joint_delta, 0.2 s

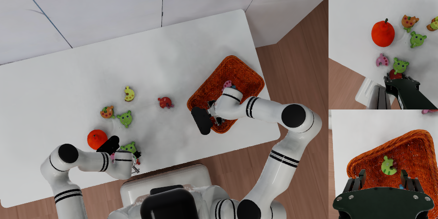R joints 72 59 7 95 99 -50 -51, 307 -248 138, 1 -1 -100, 98 21 0, 62. L joints -73 -97 1 -95 -63 49 44, 207 107 17, 1 0 -100, 47 -88 0, 55. Camera 198 -24 1417, 13 -3 -99, -22 -97 0

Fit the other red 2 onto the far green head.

R504510502490504499505501 L500500500500501500499499
